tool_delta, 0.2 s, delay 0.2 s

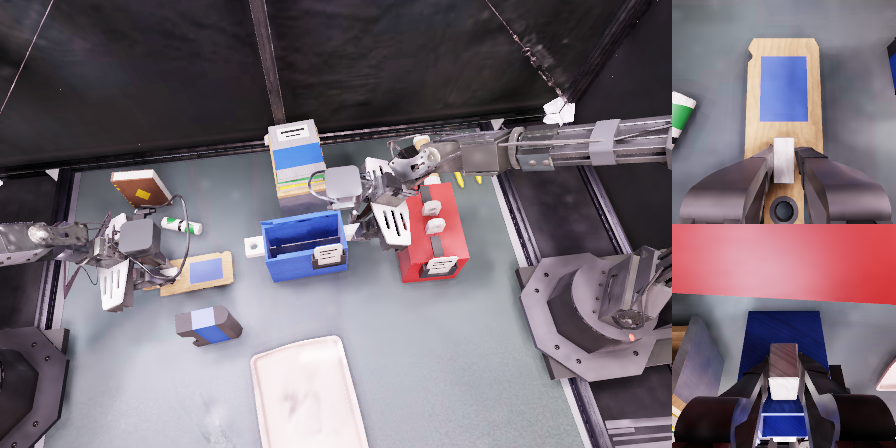R 29 652 304, -50 86 -10, 18 -1 -98, 18. L -291 705 249, 50 86 10, 18 1 -98, 13. Camera 732, 0 90 44, 100 0 0

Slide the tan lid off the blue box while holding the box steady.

R500500500500500500489 L497502501499499499489
